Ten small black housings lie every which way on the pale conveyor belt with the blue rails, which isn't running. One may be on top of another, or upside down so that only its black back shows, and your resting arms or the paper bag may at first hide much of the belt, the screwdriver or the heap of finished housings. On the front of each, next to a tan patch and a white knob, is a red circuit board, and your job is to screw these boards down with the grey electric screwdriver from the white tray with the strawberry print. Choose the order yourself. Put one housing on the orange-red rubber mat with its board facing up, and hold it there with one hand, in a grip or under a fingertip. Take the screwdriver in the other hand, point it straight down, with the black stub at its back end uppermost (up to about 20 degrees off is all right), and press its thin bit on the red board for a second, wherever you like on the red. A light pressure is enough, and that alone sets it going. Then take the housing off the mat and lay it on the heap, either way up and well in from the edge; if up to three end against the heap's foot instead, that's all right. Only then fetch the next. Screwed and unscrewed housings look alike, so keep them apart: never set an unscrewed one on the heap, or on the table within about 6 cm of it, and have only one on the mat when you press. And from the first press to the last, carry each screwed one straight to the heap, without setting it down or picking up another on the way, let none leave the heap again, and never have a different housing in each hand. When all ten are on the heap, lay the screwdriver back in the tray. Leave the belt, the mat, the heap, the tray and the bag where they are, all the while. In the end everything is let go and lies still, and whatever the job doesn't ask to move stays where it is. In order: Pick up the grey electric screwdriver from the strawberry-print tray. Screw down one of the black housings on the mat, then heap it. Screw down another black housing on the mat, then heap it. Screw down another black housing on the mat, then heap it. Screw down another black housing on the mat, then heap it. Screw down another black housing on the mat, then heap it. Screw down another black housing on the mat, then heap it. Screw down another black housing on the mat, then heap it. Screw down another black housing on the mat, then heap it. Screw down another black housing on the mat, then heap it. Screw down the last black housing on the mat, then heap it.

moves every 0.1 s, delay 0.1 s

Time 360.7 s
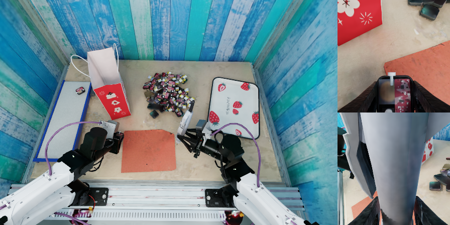C562 R512666315413510548549523584032 L449698325532567567593489466037

L546470513522517493500
L550470511521519492500
L548471509519518492500
L550471508519519491500
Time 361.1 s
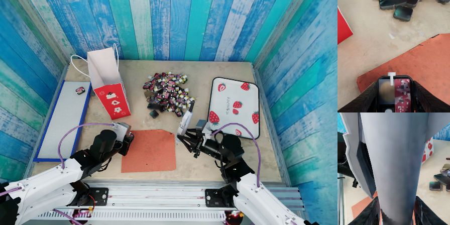C562 R512666315413510548549523584032 L460701325542563565587494451037

L555469508520520490500
L554469506519520489500
R493490510505502503490 L556469507519520489500
R487481520510504506490 L559466509520519487500
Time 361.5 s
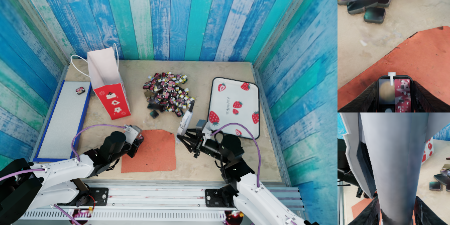C562 R512666315413510548549522584032 L471705324551561561578498437037

R487476521512504507490 L553464509519516487500
R482479525512504508490 L545466510517513487500
R478478528513505509490 L537469510516510487500
R480479524512504509490 L532470510514508487500
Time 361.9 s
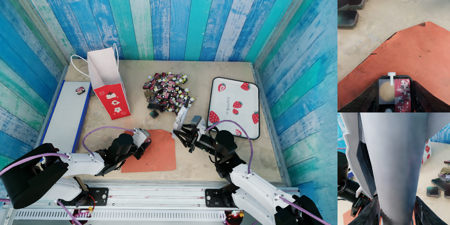C562 R507668321414508550550521584032 L479710323558559557570501429037

R480489521509503507490 L526477507511507489500
R480495518507503506490 L520485503509506491500
R478501518505502504490 L516490501507506492500
R479509514502501502490 L514494500506505493500
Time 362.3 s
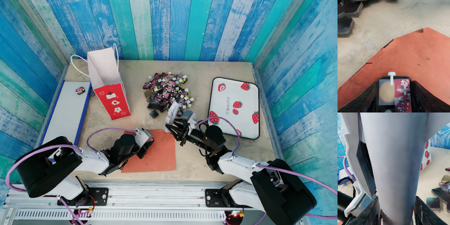C562 R500671328414505550551520584032 L482711325561554559569501427037

R482509510501501501490 L511496500505505494500
R483509508500501501490 L510498499503504496500
R485508505500501501490 L508501499502504497500
R491503504 L506501497501504499500
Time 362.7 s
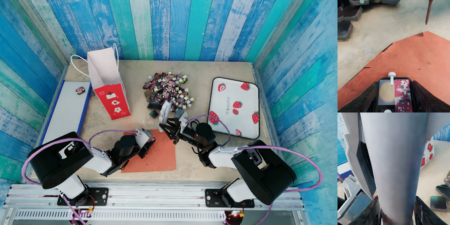C562 R494678331413509549550521584032 L483712326563549560569501427037

R492502501501501501490 L505504497500503500500
R492500500 L504506497499503501500
R491501499501500501490 L504508497499503501500
R492503498 L503510497498503501500
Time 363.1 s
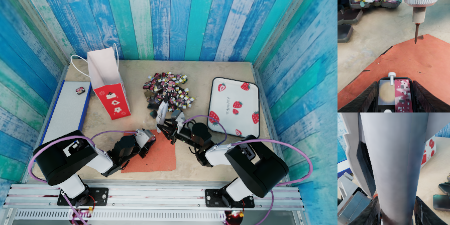C562 R491680332413511549550522584032 L484712327564547561569501427037

R493503498500500500490 L502511496497502502500
R493503498 L502513496497502503500
R493503498 L501513496496502503500
R494504499 L501514496496502503500
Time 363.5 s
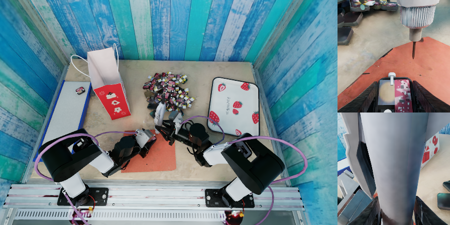C562 R490682331413512548549523584032 L485712327565544562569501427037

R496501499 L501514495495502504500
R497497500 L500514494495502504500
R498494500 L500514495495502505500
R498494500 L500514494495502505500
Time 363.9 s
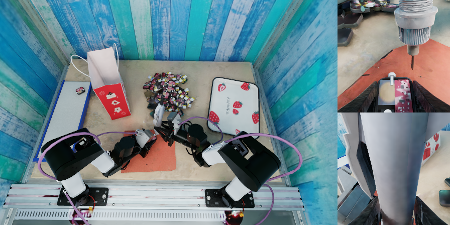C562 R489684331413513548549523584032 L485712327565543562569501427037

R498495500 L500514494495502505500
R498495500 L500514494495502505500
R498495500 L500514494495502505500
R498496499 L500514494495502505500
R498496499 L500514494495502505500
R498496499 L500514494495502505500
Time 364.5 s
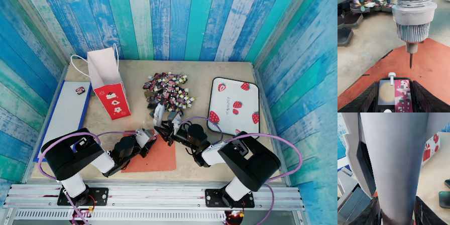C562 R489684331413512548549522584032 L485712327565543562569501427037

R499498500 L500514494495502505500
L500514494495502505500
L500514494495502505500
L500514494495502505500
L500514494495502505500
L500514494495502505500
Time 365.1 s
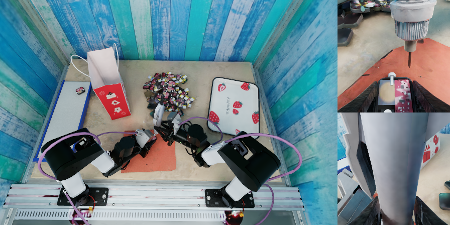C562 R488683331413511548550522584032 L485712327565543562569501427037

L500514494495502505500
L500514494495502505500
L500514494495502505500
L500514494495502505500
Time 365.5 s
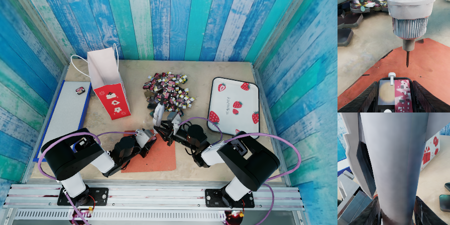C562 R488683331413510549550522584032 L485712327565543562569501427037

L500514494495502505500
L500514494495502505500
R497508498499499500490 L500514494495502505500
R494515498500498500490 L500514494495502505500
R494519498 L500514494495502505500
R496516499500499500490 L500514494495502505500
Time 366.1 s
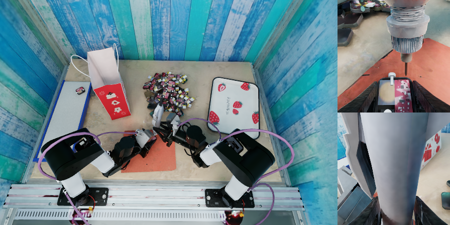C562 R487687331413512548549523584032 L485712327565543562569501427037

R500510498500499499490 L500514494495502505500
R502512497498499498490 L500514494495502505500
R503516495496499496490 L500514494495502505500
R503520495494499495490 L500514494495502505500
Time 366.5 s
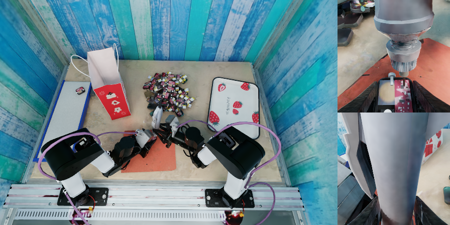C562 R487689331413511547549523584032 L485712327565543562569501427037

R504522494493499494490 L500514494495502505500
R505525493493499493490 L500514494495502505500
R505528493492499492490 L500514494495502505500
R506531492491499491490 L500514494495502505500
R506534491490499491490 L500514494495502505500
R506534491490499491490 L500514494495502505500
R506533491490499491490 L500514494495502505500
R506533491490499491490 L500514494495502505500
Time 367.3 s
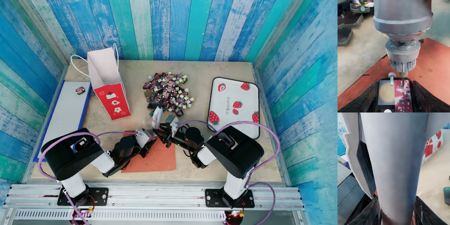C562 R487689331413511548549523584032 L485712327565543562569501427037

R506533491490499491490 L500514494495502505500
R506534491490499490490 L500514494495502505500
R506533491490499490490 L500514494495502505500
R506533491490499491490 L500514494495502505500
R506533491490499491490 L500514494495502505500
R506533491490499491490 L500514494495502505500
R506533491490499490490 L500514494495502505500
R506533491490499490490 L500514494495502505500
R506533491490499491490 L500514494495502505500
R506533491490499491490 L500514494495502505500
R506533491490499491490 L500514494495502505500
R506533491490499491490 L500514494495502505500
R504518496494500494490 L500514494495502505500
R502503500498501498490 L500514494495502505500
R501492503501502502490 L500514494495502505500
R502478507504503505490 L500514494495502505500
R503463510508503507490 L500514494495502505500
R503456511511503509490 L500514494495502505500
R509451510510504508490 L500514494495502505500
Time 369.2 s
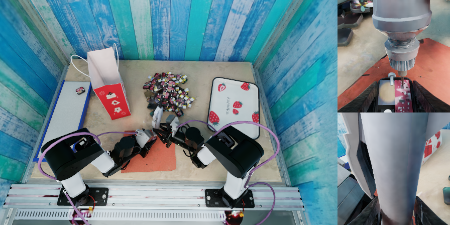C562 R487688331413510548549524584032 L485712328565543562569501427037

R516452507508503506490 L500514494495502505500
R526461498503503503490 L497511489490504510500
R533476489497501498490 L494508483486506515500
R533495478492498494490 L493495487486504515500
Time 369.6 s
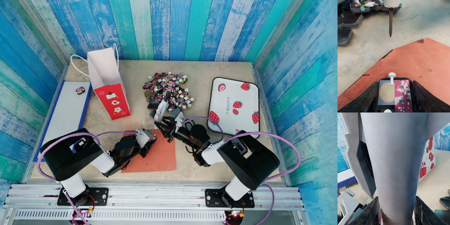C562 R489676333414500552551520584032 L485712328565544562569501427037

R529506472489496493490 L492482491489503512500
R524511472489494493490 L496472498493502508500
R521510473490494493490 L503462511497499503500
R520507474492495494490 L509454525501495499500
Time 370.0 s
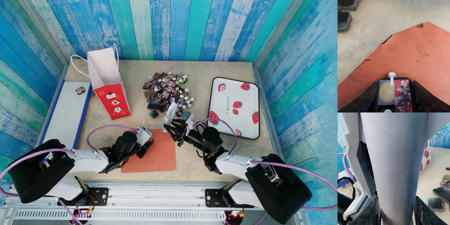C562 R500671327415505552552522582032 L481710324557562555568502427037

R520504474493495495490 L512451532503493497500
R517503477495496496490 L514449538505491496500
R514504482496496497490 L514448542506489495500
R512504485497497497490 L514449545506488494500
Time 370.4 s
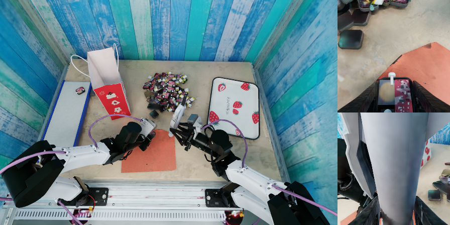C562 R506668322414507551551524582032 L484703332552564557572502431037

R509505487498497497490 L513454547506488495500
R507503489500497498490 L512458547505488496500
R505502491501497498490 L513459546505488496500
R505504491500497498490 L514459547505488496500
